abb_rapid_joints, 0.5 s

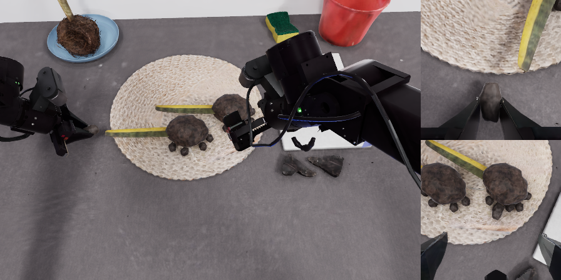R joints 27 100 81 -36 0 -2, 407 -98 149, 50 27 -83, 48 -88 0, 91. L joints 6 124 91 -45 35 66, 460 259 42, 24 -55 -80, -90 -44 3, 20. Camera 75 -4 602, 53 -1 -84, -3 -100 0
T_ROB_R: MoveAbsJ [27.4,99.6,81.5,-36.2,0.5,-2.2], vmax, fine, tool0;
T_ROB_R: g_MoveTo 91.1;
T_ROB_L: MoveAbsJ [6.5,123.6,91.3,-44.6,35.4,66.1], vmax, fine, tool0;
T_ROB_L: g_MoveTo 19.8;

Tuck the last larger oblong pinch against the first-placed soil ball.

T_ROB_R: g_MoveTo 91.8;
T_ROB_L: MoveAbsJ [6.7,122.9,91.2,-44.9,35.7,66.9], vmax, fine, tool0;
T_ROB_L: g_MoveTo 13.2;
